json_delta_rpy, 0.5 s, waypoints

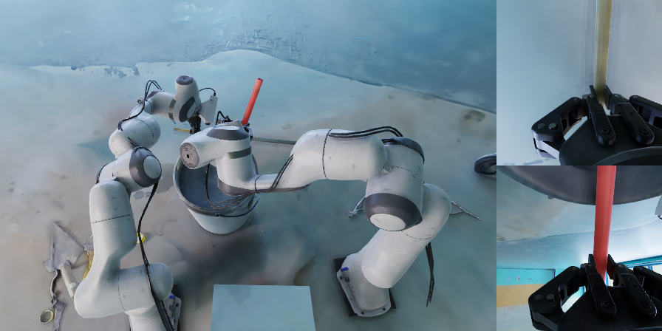R 472 -11 385, 65 -50 -58, 63 77 4, 21. L 735 172 21, -1 -2 -100, -96 27 0, 16. Camera -203 80 1283, 50 -8 -86, -15 -99 0

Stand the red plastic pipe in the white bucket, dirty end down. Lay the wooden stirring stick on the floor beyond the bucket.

{"right": {"position": {"x": 2.1, "y": 0.9, "z": 1.1}, "rotation": {"roll": 0.2, "pitch": 0.2, "yaw": -0.1}, "grip": 0.00}, "left": {"position": {"x": 0.5, "y": 1.3, "z": 0.1}, "rotation": {"roll": 0.3, "pitch": -0.1, "yaw": -0.2}, "grip": 0.00}}
